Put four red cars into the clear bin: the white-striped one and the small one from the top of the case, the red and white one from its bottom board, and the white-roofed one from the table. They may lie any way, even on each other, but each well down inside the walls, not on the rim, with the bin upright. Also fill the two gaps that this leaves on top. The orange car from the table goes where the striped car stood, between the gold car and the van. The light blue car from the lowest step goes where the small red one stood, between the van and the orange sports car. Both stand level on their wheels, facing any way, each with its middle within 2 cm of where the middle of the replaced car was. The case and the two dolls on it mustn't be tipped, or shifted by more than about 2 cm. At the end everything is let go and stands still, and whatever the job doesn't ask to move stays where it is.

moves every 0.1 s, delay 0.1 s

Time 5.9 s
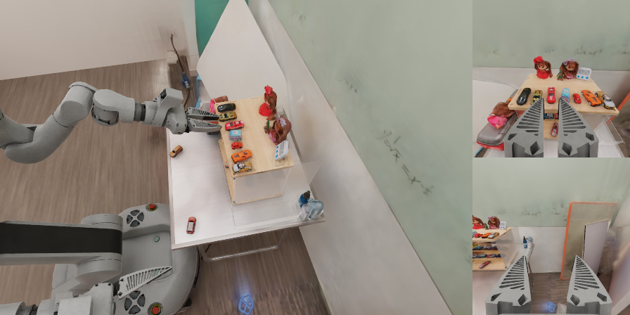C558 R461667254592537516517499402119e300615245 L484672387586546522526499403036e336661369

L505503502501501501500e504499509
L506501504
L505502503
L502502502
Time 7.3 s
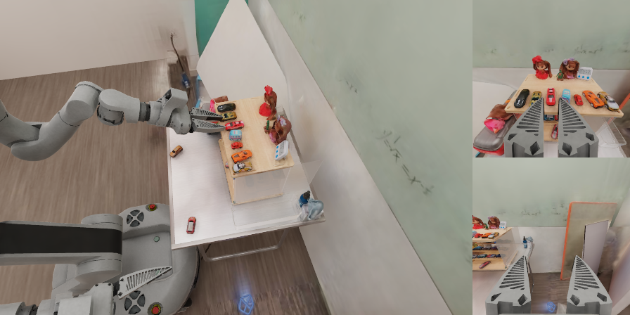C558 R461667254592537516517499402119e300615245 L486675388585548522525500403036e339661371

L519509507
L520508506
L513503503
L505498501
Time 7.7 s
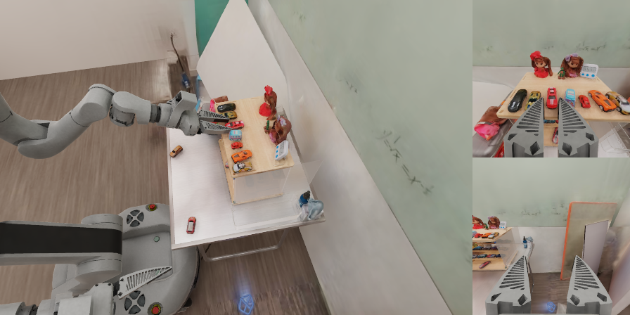C558 R461667254592537516517499402119e300615245 L492679390585548521524500403036e342661373

L502496500500500499477
L502497499500500499477
L502497499500500499487
L502497500500500499488
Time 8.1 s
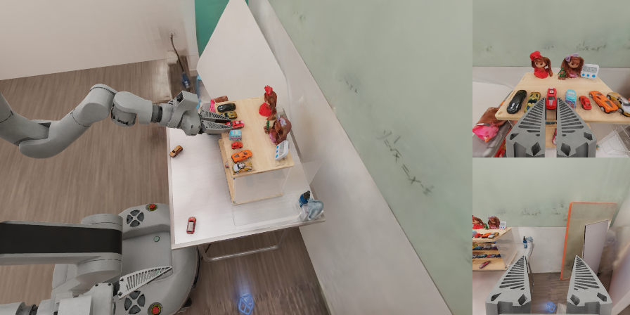C558 R461667254592537516517499402119e300615245 L493678390585547521524500403026e343661373

L501498499500500500488
L501491499
L500484500
L502472500
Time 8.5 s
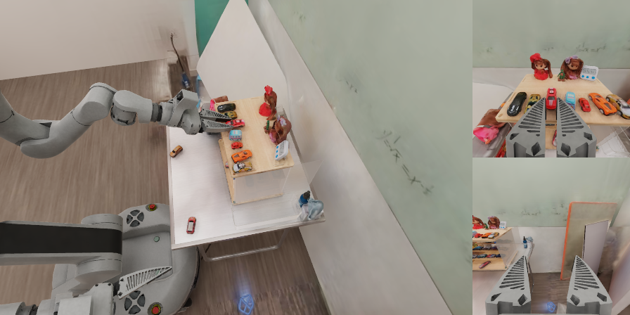C558 R461667254592537516517499402119e300615245 L493675390586547521524500403026e345661373

L504464501
L503475501e517500504
L502490500e505499504
L499499502
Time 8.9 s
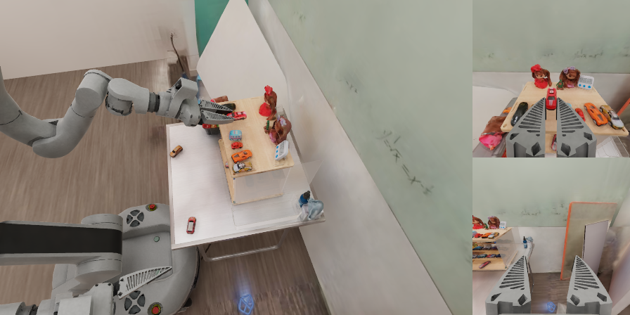C558 R461667254592537516517499402119e300615245 L494666390586547521524500403026e351662374

hold
hold
hold
hold
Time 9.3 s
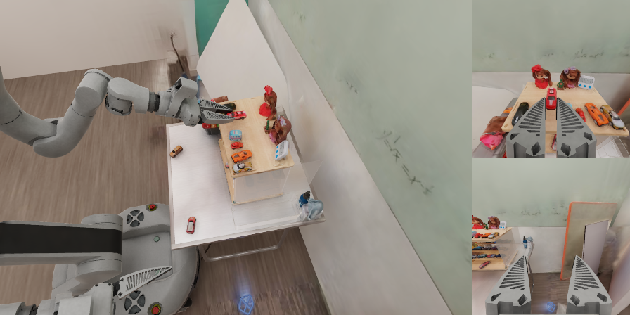C558 R461667254592537516517499402119e300615245 L494666390586547521524500403026e352662374

hold
L505500486
L511499472
L515499465
L509500480
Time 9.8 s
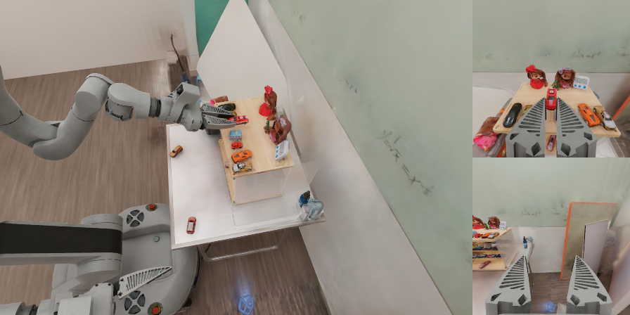C558 R461667254592537516517499402119e300615245 L497666382585547521524500403026e355662370

L509499479
L512498472
L516497465e515500486
L511497480e508499494
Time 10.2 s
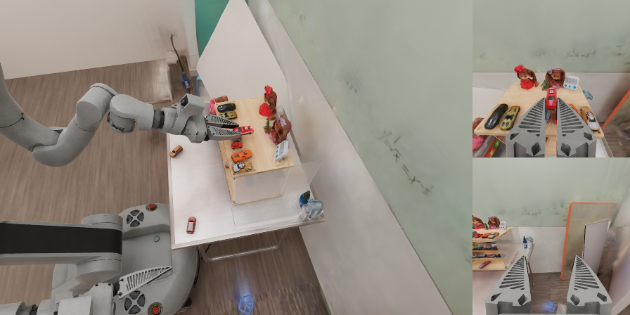C558 R461667254592537516517499402119e300615245 L501666371585548522524501403026e360662365

L511497479
L513497471
L515497465
L510497479
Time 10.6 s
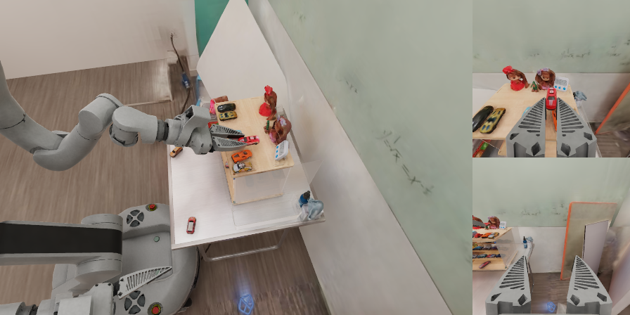C558 R461667254592537516517499402119e300615245 L505666361585548521524501403026e365662360

L511497479
L513496472
L516496464
L511496478e510497496
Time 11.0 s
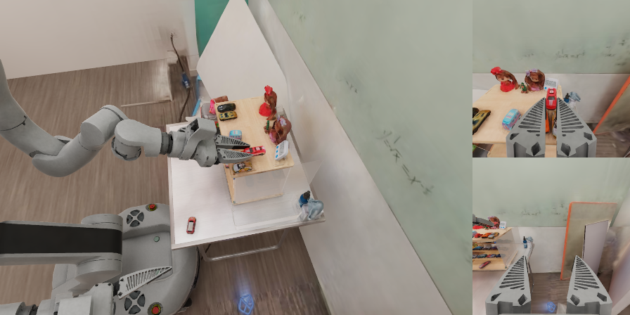C558 R461667254592537516517499402119e300615245 L510665350585548521524501403026e370661355

L510497478e511497497
L513497473
L516497464
L510496478
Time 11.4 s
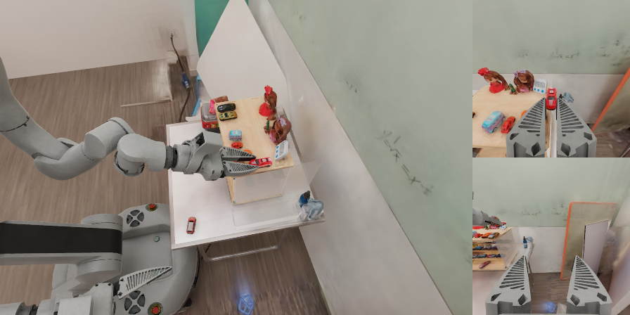C558 R461667254592537516517499402119e300615245 L514665340585548522524501403026e375659351

L511501479
L515507474500500501490
L518509469499500502490
L517517480498500503490
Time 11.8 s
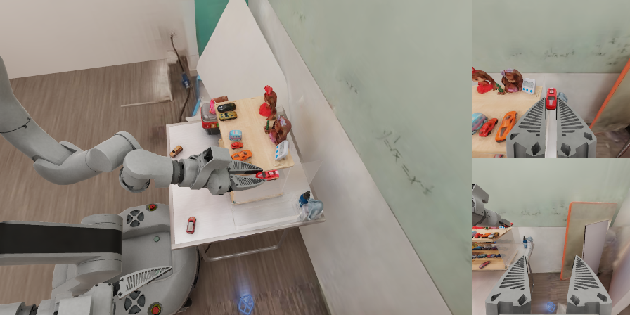C558 R461667254592537516517499402119e300615245 L519668330584550521524501403026e379656347

L515527490498500505490
L515532496498500506490
L514532497498500506490
L513532501498500506490
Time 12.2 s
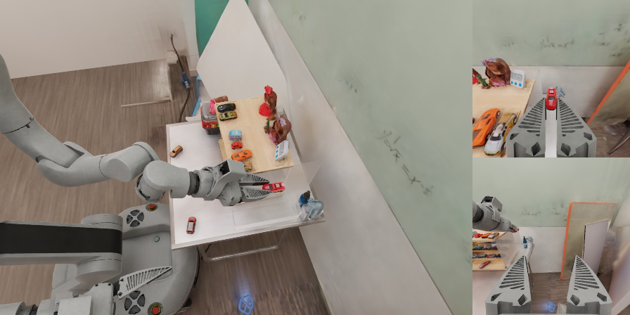C558 R461667254592537516517499402119e300615245 L524681329579557521524501403026e385654345

L512532502498500506490e517494512
L508518500498500503490e513496512
L509519507500499503490
L511528506499500505490
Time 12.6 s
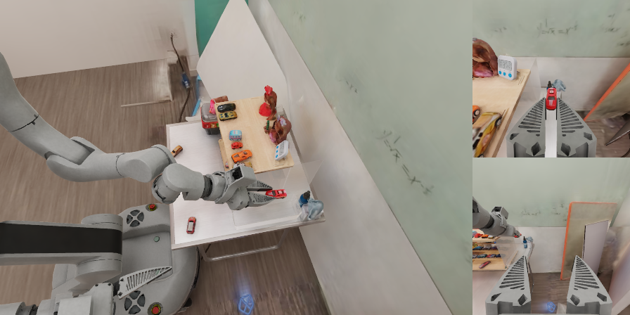C558 R461667254592537516517499402119e300615245 L527692329575563519524501403026e391651348

L512534504498500507490
L509519502498500504490
L509518500498500503490
L510527501498500504490
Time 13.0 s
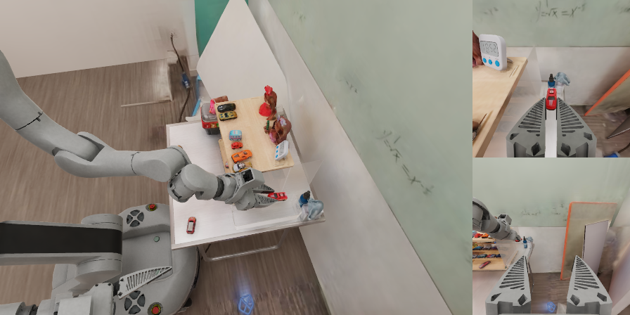C558 R461667254592537516517499402119e300615245 L530703331570569518524501403026e396648351

L511533503498500506490e523485514
L510533502499500504490e521486515
L509532508501499502490
L505529503
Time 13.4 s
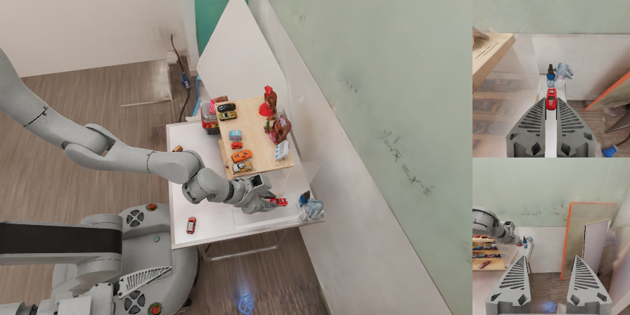C558 R461667254592537516517499402119e300615245 L533718332565574517524500403026e402644354

L503528500
L502530500
L502529501e511490506
L502524501e513489506
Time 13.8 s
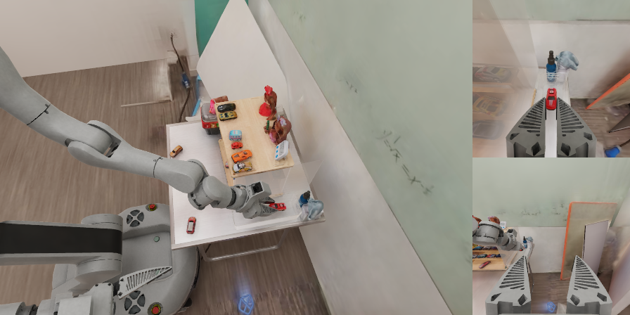C558 R461667254592537516517499402119e300615245 L533730330565575515524500403026e406641355

L503511507
L503502503
L502499499500500499514
L501499498500501500506
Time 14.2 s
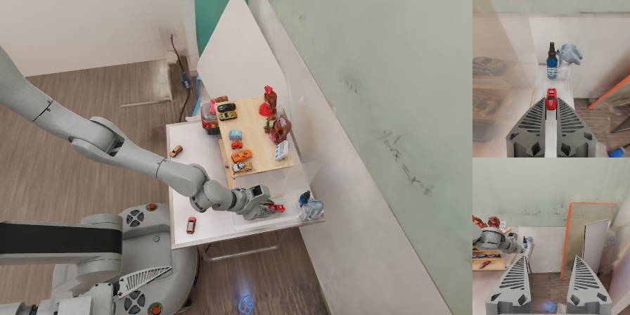C558 R461667254592537516517499402119e300615245 L534733333565574517525501403027e408639356

L501499498
hold
hold
hold
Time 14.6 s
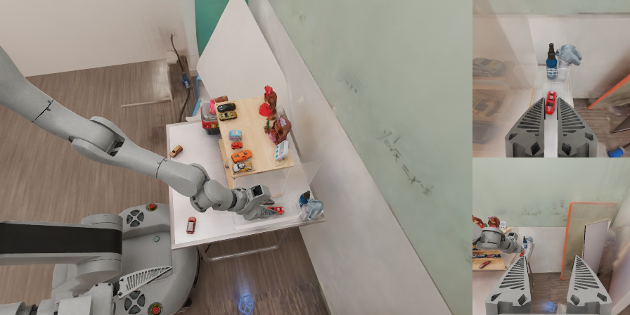C558 R461667254592537516517499402119e300615245 L534733332565574516524500403031e407640357

hold
L499487500
L499474500
L492460499
L485452498
L488470499
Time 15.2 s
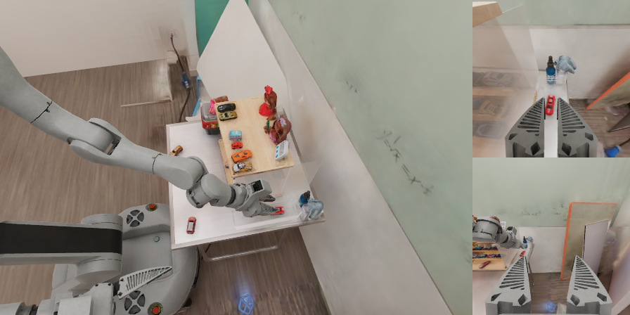C558 R461667254592537516517499402119e300615245 L532717331565574516524501403031e404643357

L495492500
L498502501
L499502502
L499501502
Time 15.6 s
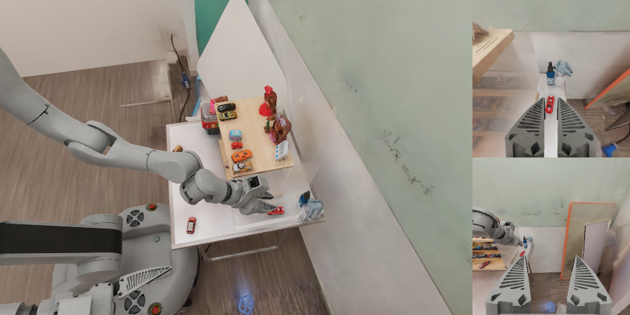C558 R461667254592537516517499402119e300615245 L531715331565574516523501403031e402645357

L499501502
hold
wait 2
L485500497500500498500
L471500493501501496500
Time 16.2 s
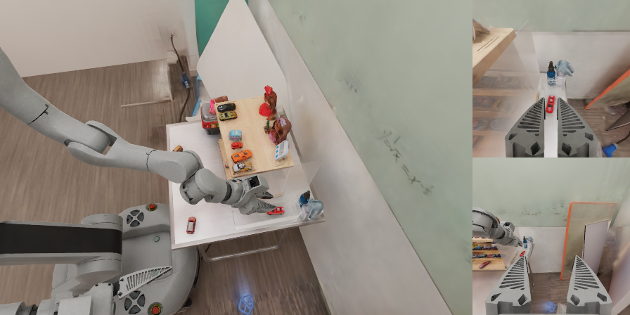C558 R461667254592537516517499402119e300615245 L529714331566573516524500403031e399647357

L462504491501501496500
L472505495
L473503495501501497500
L469500493502501495500
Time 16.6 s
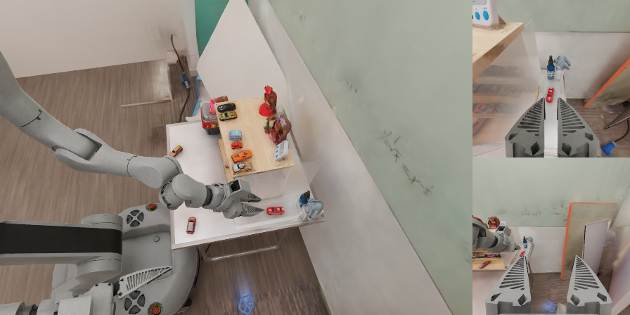C558 R461667254592537516517499402119e300615245 L517715328570570516522500403031e385655357

L463502493501501495500e453518494
L474502496500500497500e466512492
L472503491500501498500
L469500491501502496500
